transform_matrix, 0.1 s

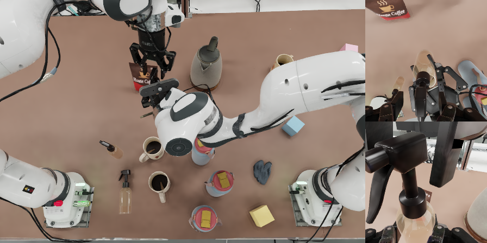R 338 113 280, 80 25 -54, 30 -95 1, 43. L 331 113 391, -27 8 -96, -28 -96 0, 54. Camera -89 8 1036, 36 2 -93, -1 -100 -2
right matrix: 0.517 0.304 0.800 0.338 0.169 -0.953 0.252 0.113 0.839 0.005 -0.544 0.280; gripper: 0.043
left matrix: 0.923 -0.277 -0.267 0.331 -0.265 -0.961 0.081 0.113 -0.279 -0.005 -0.960 0.391; gripper: 0.054

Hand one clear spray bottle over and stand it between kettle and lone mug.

right matrix: 0.519 0.302 0.800 0.338 0.168 -0.953 0.251 0.113 0.838 0.004 -0.545 0.280; gripper: 0.002
left matrix: 0.919 -0.294 -0.263 0.342 -0.281 -0.956 0.086 0.113 -0.277 -0.005 -0.961 0.421; gripper: 0.055
